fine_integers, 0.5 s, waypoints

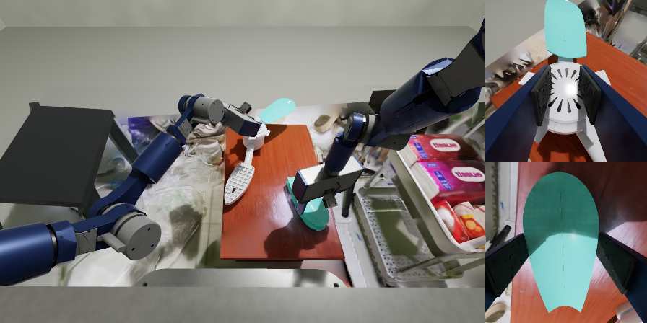R 445 -208 47, 1 0 -100, -31 95 0, 73. L 728 -44 109, 54 -55 -64, -70 -71 1, 28. Base. Camera 120 -2 640, 63 0 -77, 0 -100 1
44545,-20780,4709,-4977,30903,-18,7343,72756,-4370,10888,23832,-9721,11118,2825,0,0,0

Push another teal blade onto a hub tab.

44525,-20729,5194,-4988,30912,4,7018,72457,-4248,10418,23885,-9823,11050,2934,0,-1,-2
